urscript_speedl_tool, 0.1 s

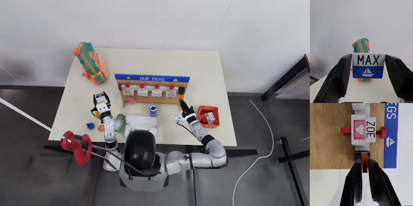R 159 851 445, -40 -1 92, 0 -100 -1, 7. L -297 811 466, -37 -23 90, 92 0 38, 47. Camera 1069, 1 89 46, 100 -1 0

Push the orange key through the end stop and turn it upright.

speedl(in_tool([-0.011, 0.000, 0.016, 0.00, 0.00, 0.00]), a=5) # right
rq_move(255) # right
speedl(in_tool([0.000, 0.000, 0.000, 0.00, 0.00, 0.00]), a=5) # left
rq_move(248) # left
